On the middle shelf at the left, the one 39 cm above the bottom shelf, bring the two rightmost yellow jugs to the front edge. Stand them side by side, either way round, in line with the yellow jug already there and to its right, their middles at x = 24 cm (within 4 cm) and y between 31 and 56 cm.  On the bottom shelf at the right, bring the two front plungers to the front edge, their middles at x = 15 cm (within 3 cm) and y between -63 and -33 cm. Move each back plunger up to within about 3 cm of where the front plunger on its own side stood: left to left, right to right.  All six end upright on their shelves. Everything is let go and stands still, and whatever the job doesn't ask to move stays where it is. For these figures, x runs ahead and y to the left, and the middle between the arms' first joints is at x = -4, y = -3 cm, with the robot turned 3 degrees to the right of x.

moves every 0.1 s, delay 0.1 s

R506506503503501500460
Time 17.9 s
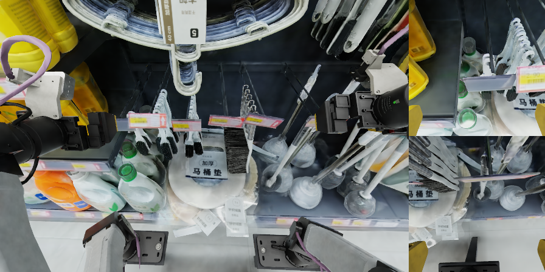C551 R574569310503588547600500494094 L436568317504554584600499496094

R512513505505503500460
R520521509509504500466
R524523513514504499486
R527523518517503498493
R528521521519501496500
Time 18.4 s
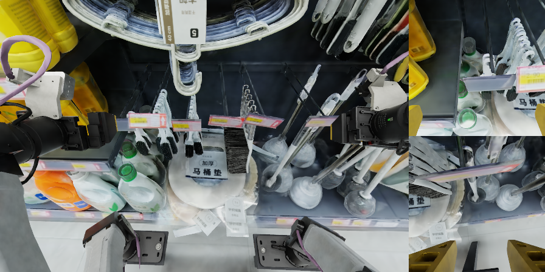C551 R582580311508586550599501483042 L436568317504554584600499496094

R526516523519500496500
R527516523520500495500
R528515522521500494500
R528515520520500494500
R530514520521499493500
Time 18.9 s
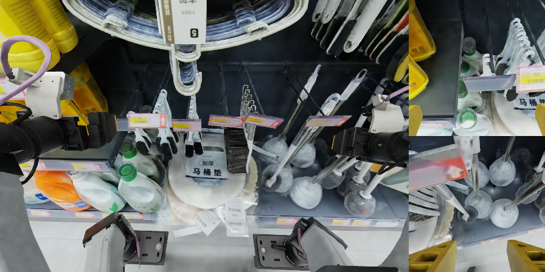C551 R593594314514577563597503475042 L436568317504554584600499496094

R530512520521499492500
R528510518520499492500
R518499516516497492500
R516495515514497492500
R514497514513497493500
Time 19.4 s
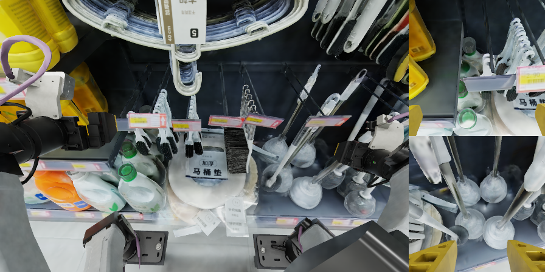C551 R603602318520564574596502472042 L436568317504554584600499496094

R514503511511498495500
R512505509510498497500
R509499508509498497500
R507497507508498497500
R506497507507498497500
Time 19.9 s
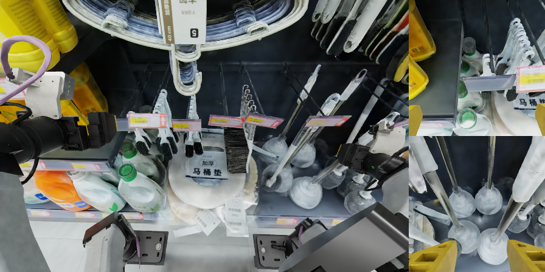C551 R607605320523558578596501471042 L436568317504554584600499496094

R506500506507498498500
R505502505507499499500
R505502505507499499500
R503499505506498499500
R502496505505498499500
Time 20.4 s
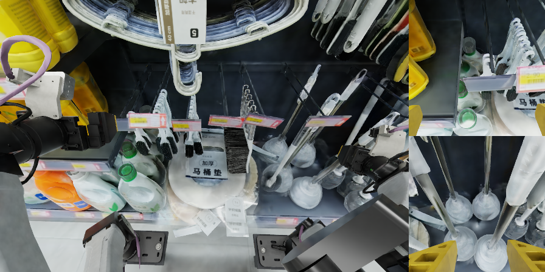C551 R610608320525554581596500471042 L436568317504554584600499496094

R500495504504498500500
R499495503503498500500
R498497503503498501500
R498497502502498501500
R498498502
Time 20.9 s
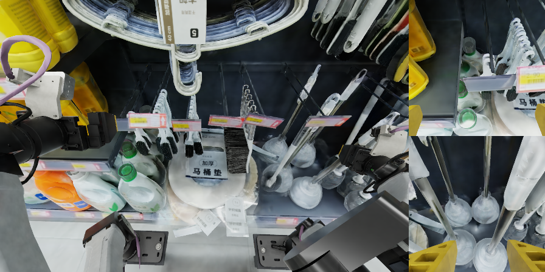C551 R610607321524552582596500472042 L436568317504554584600499496094

R499499501
hold
hold
hold
hold
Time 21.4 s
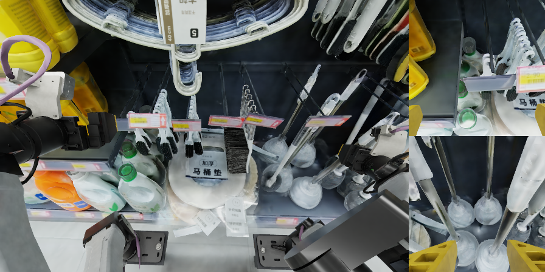C551 R610607321523551583596501473042 L436568317504554584600499496094

R504504501503501499500
R508510503506502498500
R511517504508502497500
R512519505510502497500
R515513506512501494500
R517508507514501492500
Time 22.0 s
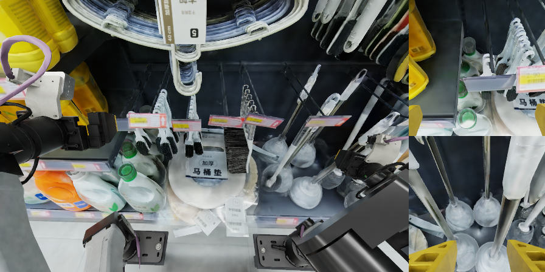C551 R613616322525546585595505470042 L436568317504554584600499496094

R517505509515501491500
R516502510515501490500
R516499512514501489500
R518496513514502489500
R517492516512502489500
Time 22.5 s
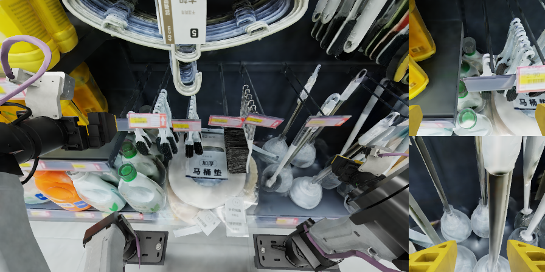C551 R618624324527534590595507469042 L436568317504554584600499496094

R514489517510501490500
R511487516508501491500
R511488515506502492500
R511490511505503494500
R511491510503503495500
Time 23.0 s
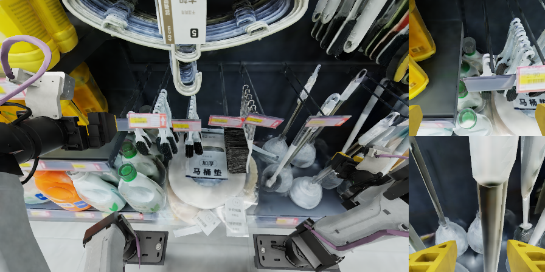C551 R620624329528525592595504470042 L436568317504554584600499496094

R510493509502503496500
R510494511501503496500
R509497511501503497500
R508498509500503498500
R508498505500503498500
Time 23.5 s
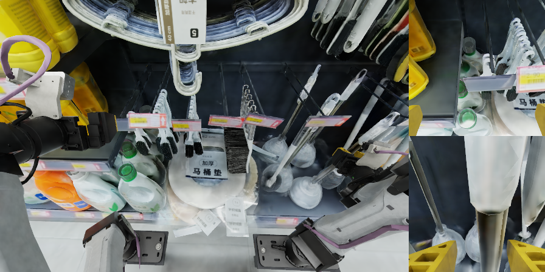C551 R622623332529523593595503470042 L436568317504554584600499496094

R507498503500503498500
R506499502500503498500
R506499502500503499500
R505499502
R504499502
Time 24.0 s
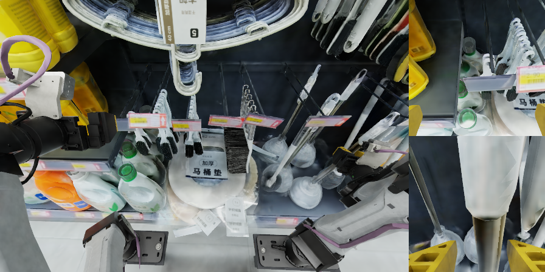C551 R622623333530523593595502468042 L436568317504554584600499496094

R503499502
hold
hold
hold
hold
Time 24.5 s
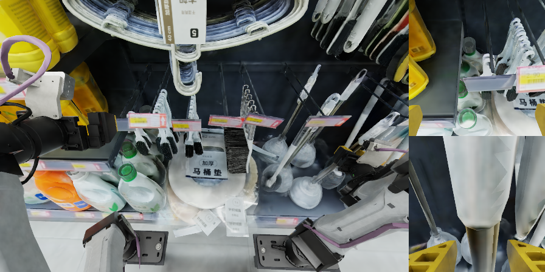C551 R624623333532522592594502467042 L436568317504554584600499496094

hold
R499500500500499500460
R499500500500499500460
R499500500500499500479
R499500500500499499490
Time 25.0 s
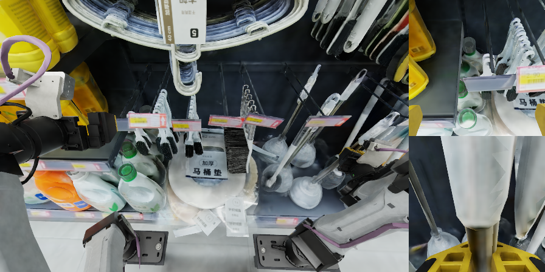C551 R624623333532522592594502466010 L436568317504555584600499496094

R499500500500499499491
R499500500500499499491
R499495500
R499491500
R500487500
R499483500
R497484493
R495484488
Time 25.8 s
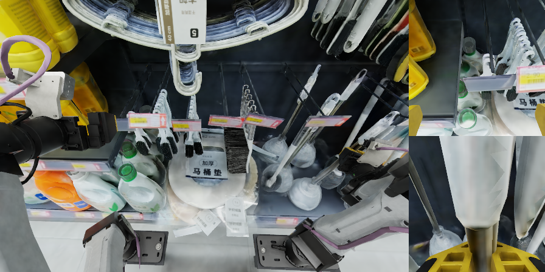C551 R623622333531525592594504467010 L436568317504555584600499496094

R493485480502500497491
R492486473502501496491
R501487468503501496491
R512487466503500495491
R525487473503499495491
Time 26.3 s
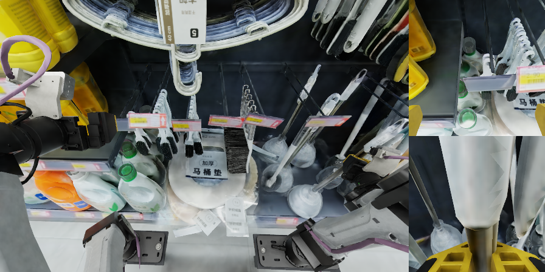C551 R623622323535527590593506463010 L436569317504555584600499496094

R531486480503498494491
R529485491503496494491
R531486494503496494491
R533492493501497496485
R531499492500499499484
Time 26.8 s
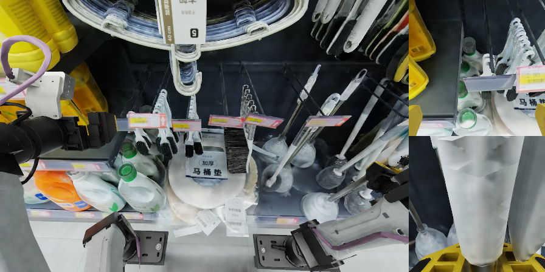C551 R637618316536522591593503462017 L436569317504555584600499496094

R530501491499501499484
R526501492499501499484
R523503492
R521505492499501500490
R519506492498502499492
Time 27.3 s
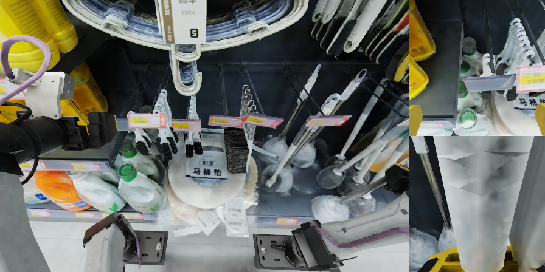C551 R646617315535520592593504464008 L436569317504555584600499496094

R516507493497503499493
R512511493497504498493
R509514492496504498493
R508516492496505498493
R508519491496505498493
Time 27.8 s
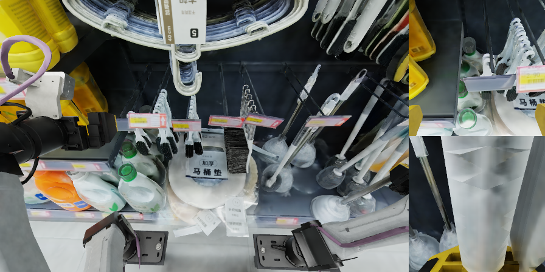C551 R649617315532519593594505467008 L436569317504555584600499496094

R508522491496506498493
R508523490495506499493
R508523490494507499493
R508523490494508500493
R508524490494508500493
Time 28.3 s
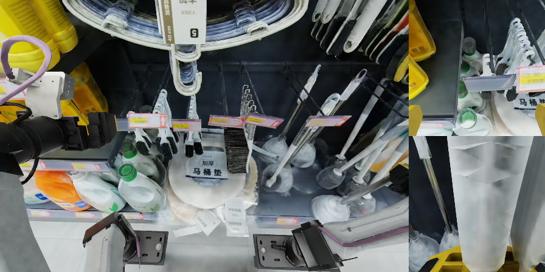C551 R649617315531516594595504468008 L436569317504555584600499496094

R508524489493508500493
R508524489493508500493
R508524489493508501493
R508524489493508501493
R508524489493508501493
R504521489493508501493
R500518489494508500493
R496516489494507500493
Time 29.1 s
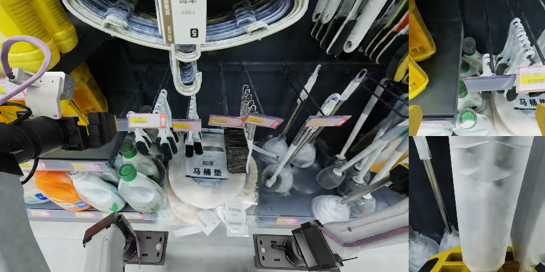C551 R649617315531515594595504469008 L436569317504555584600499496094

R493513489495507500493
R492512489495507501493
R493511489495507501493
R494509490496507502493
R495508490497507502493
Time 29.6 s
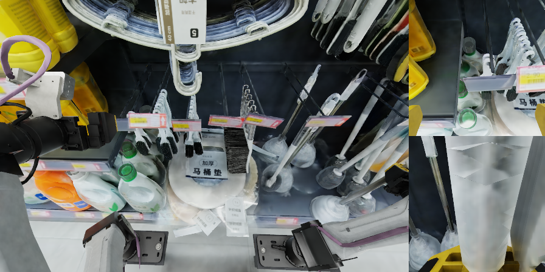C551 R645617315531515594595501469008 L436569317504555584600499496094

R495507491497507502493
R495505491498506502493
R497505492498506503493
R498505492498506503493
R499505493498505503493
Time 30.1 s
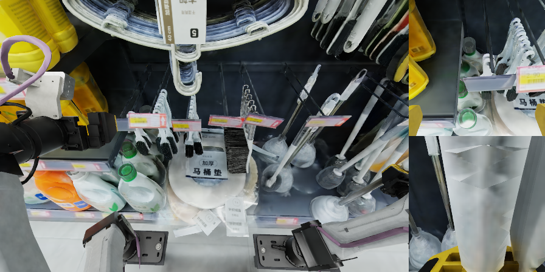C551 R643617314532516593595501467008 L436569317504555584600499496094

R500505493498505503493
R499505493498505503493
R500505493498505503493
R500505494498504503493
R500505496499502502493
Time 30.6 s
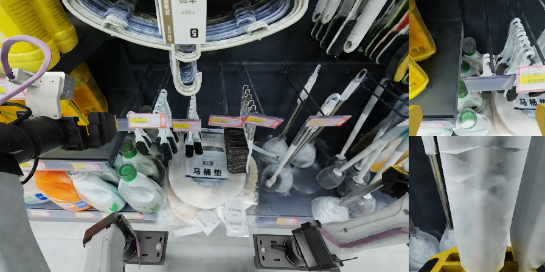C551 R643617313535517592594501465008 L436569317504555584600499496094

R500505498
R500504498
R500504499
R500504499
R500504499
R500504499
R500499499
R499493499
R499489500
R500484501
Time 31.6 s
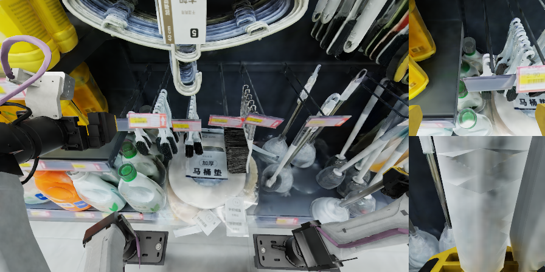C551 R643618312537519591593502462008 L436569317504555584600499496094

R503484504
R507485507
R511485510502497498493
R514485511502497497493
R516485512503497496493
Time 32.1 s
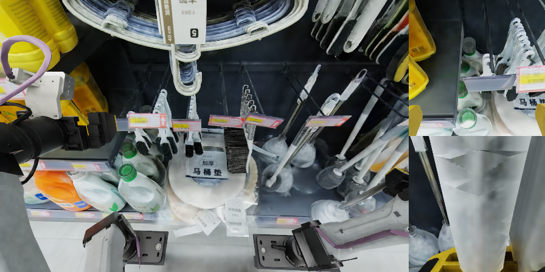C551 R645617311539523589591504459008 L436569317504555584600499496094

R516485513503497495493
R516485515503496495493
R516485516503496495493
R512489514503496495493
R508492512503496494493
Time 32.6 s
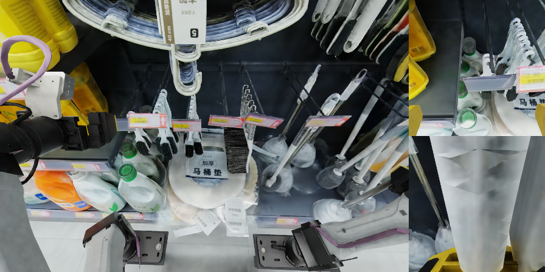C551 R650617312539523589591506458008 L436569317504555584600499496094

R504495511503495493493
R503496511502495493493
R502498511502495494493
R502500510501495494493
R501502510501495494493
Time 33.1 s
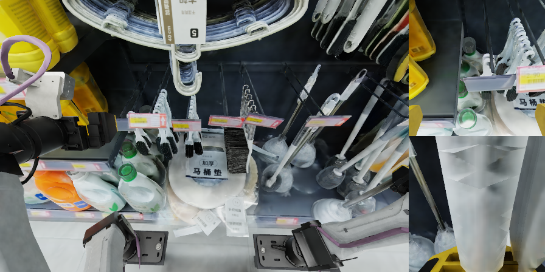C551 R650617313539521590591506459008 L436569317504555584600499496094

R501502510501496495493
R501502510500496495493
R501502509500496495493
R501502509500496496493
R501502509500496496493
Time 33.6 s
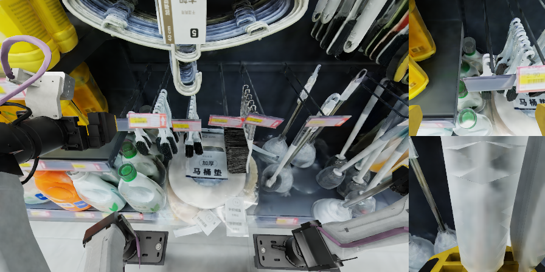C551 R650617313538519590592506460008 L436569317504555584600499496094

R501502508500497496493
R501503508500497496493
R501502508499497496493
R501498508499497496493
R501494508499497496493
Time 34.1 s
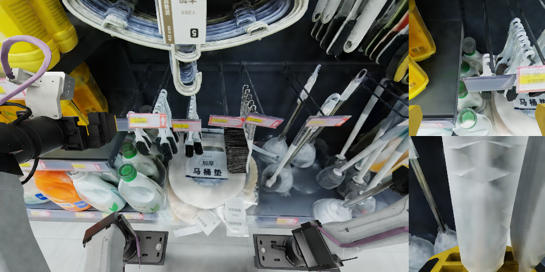C551 R650617313538519590592505460008 L436569317504555584600499496094

R501490508499497496493
R500486508499497496493
R501482507500497496493
R503478507500498496493
R503474507501497496493
R503470508502497495493
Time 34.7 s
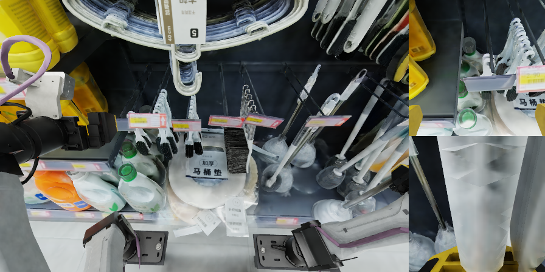C551 R650617313539523589591506459008 L436569317504555584600499496094

R503470508503496494493
R503470509504496493493
R503470510504495492493
R503470510504495491493
R503470510504495491493
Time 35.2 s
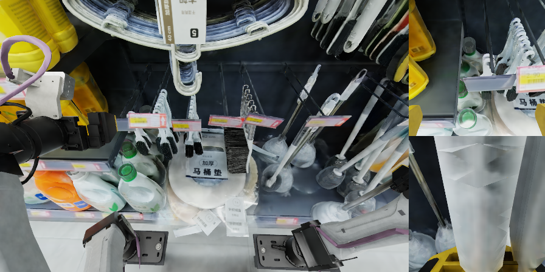C551 R650617313539525588590507458008 L436569317504555584600499496094

R504470510505495491493
R503471510505495491493
R502474508504495492493
R500481506503496493493
R499488503502497495493
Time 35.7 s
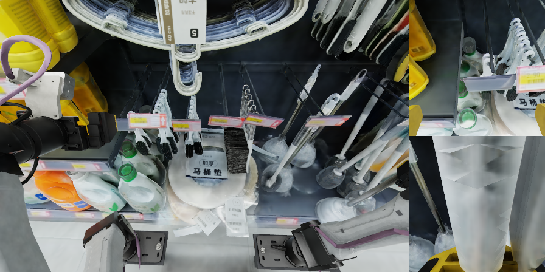C551 R651612315538522590592504460008 L436569317504555584600499496094

R499496501501498498493
hold
hold
R501502500
R501502499
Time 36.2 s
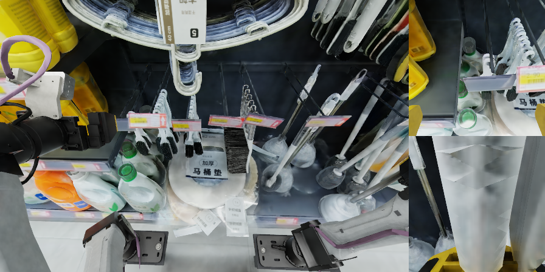C551 R650609315536519591593502463008 L436569317504555584600499496094

R501502499
R501502499
R501502499
R501502499
R501502499
R501502499
R501502499
R501502499
R501502500
R501502500
hold
R502505500501501500493
R503508501
R504511502502501499493
R504513503503501499493
R502513503503501499493
R500512502
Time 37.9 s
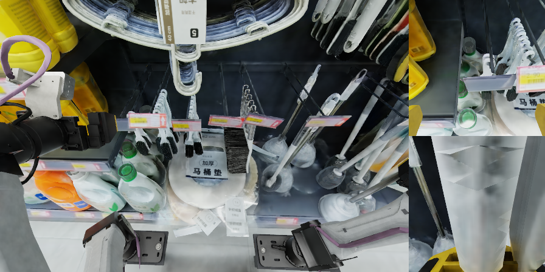C551 R652613316537517591593503462008 L436569317504555584600499496094

R498510502
R497511502
R496512502
R495512501
R494512501
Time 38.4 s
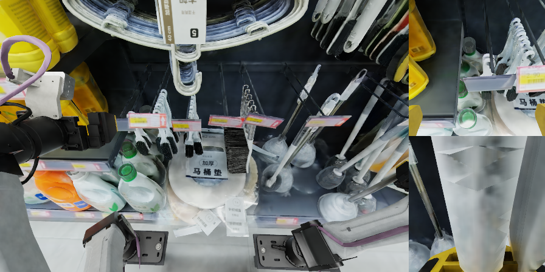C551 R653616316537516591592503462008 L436569317504555584600499496094

R494511501
R495510501
R495508501
R494506501
R494506501
